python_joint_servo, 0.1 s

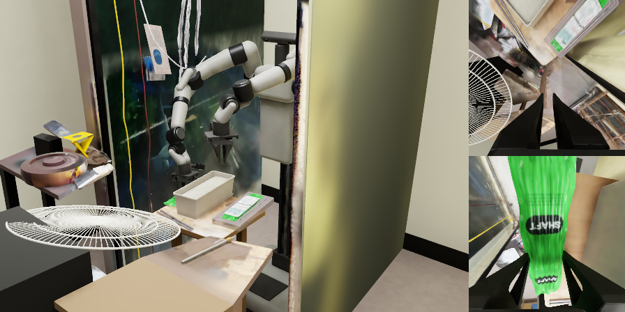R joints -62 36 -92 -73 -65 -41 -20, 379 -175 9, -2 12 -99, -12 99 12, 54. L joints -92 28 -88 -56 12 -16 -74, 536 166 288, 0 1 -100, -83 56 0, 16. Camera 1645 1198 853, -71 -62 -34, -66 75 0
right.servo_j([-1.074, 0.621, -1.597, -1.269, -1.136, -0.710, -0.340])
right.gripper.move(0.054)
left.servo_j([-1.609, 0.495, -1.544, -0.984, 0.205, -0.284, -1.287])
left.gripper.move(0.016)

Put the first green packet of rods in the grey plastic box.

right.servo_j([-1.128, 0.652, -1.611, -1.320, -1.097, -0.729, -0.358])
right.gripper.move(0.013)
